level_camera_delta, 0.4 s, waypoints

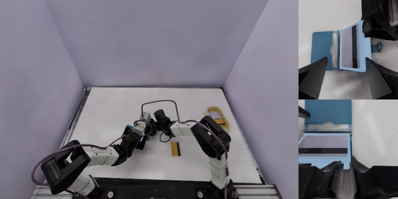R -33 836 470, -77 57 28, 34 0 94, 11. L -88 814 414, 21 51 83, 93 17 -34, 81. Camera 857, -1 75 66, 100 1 0

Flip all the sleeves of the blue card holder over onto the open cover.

R500500500500500500499 L490502503500500499501
